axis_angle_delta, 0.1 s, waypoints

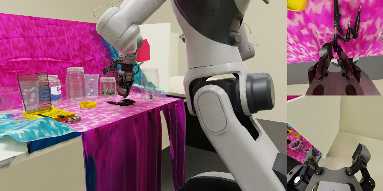R 351 -452 340, 89 37 -28, 37 -93 -3, 121. L 317 146 65, 17 -3 -99, -11 -99 1, 11. Camera -429 1017 274, 58 -79 -19, -81 -59 0

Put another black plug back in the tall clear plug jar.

left position: 0.2 -3.4 3.4; rotation: -0.21 -0.53 -0.82 12.7; gripper: 0.0
